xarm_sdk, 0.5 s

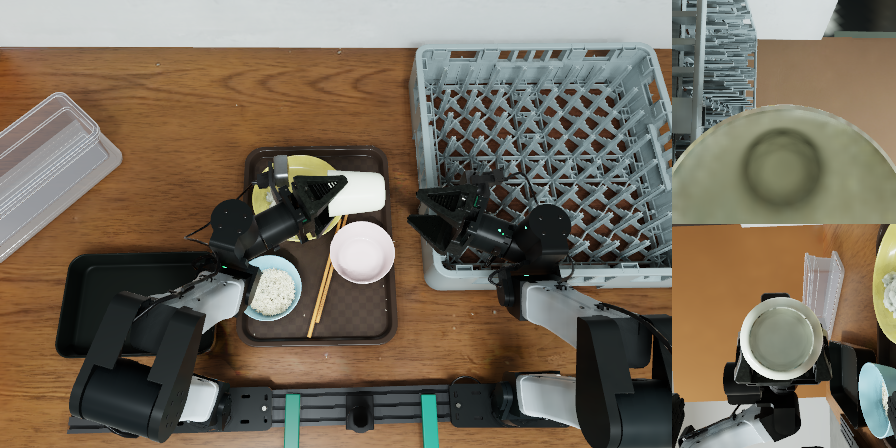R 295 -93 201, 39 92 -1, -3 0 -100, 95. L 324 34 202, 48 -88 -1, 2 0 100, 72. Camera 9 46 907, 35 -1 -94, -1 -100 0
right.set_servo_cartesian([294.6, -93.2, 200.7, -90.8, 1.4, -23.2])
right.set_gripper_position(850)
left.set_servo_cartesian([323.7, 33.9, 202.3, 90.5, 1.0, 28.9])
left.set_gripper_position(643)

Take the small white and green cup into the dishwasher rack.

right.set_servo_cartesian([315.3, -38.3, 203.4, -90.7, 1.1, -23.1])
left.set_servo_cartesian([323.8, 33.9, 202.4, 90.5, 1.0, 28.9])
left.set_gripper_position(551)
